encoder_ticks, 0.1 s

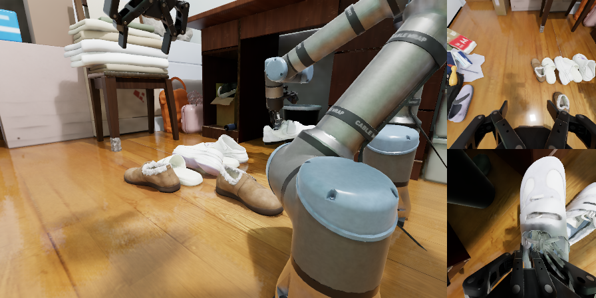R joints -88 -90 -120 -57 74 135, 459 -416 152, 6 -28 -96, -71 66 -24, 14. L joints -44 -53 -111 -85 71 42, 371 280 414, 47 0 -88, 0 -100 -1, 88. Camera -64 522 339, 66 -71 -26, -73 -68 0
1043,1027,687,1396,2886,3585,14,1545,1447,779,1079,2853,2524,88

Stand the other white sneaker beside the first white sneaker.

973,1067,602,1450,2858,3797,0,1545,1447,779,1079,2853,2524,88
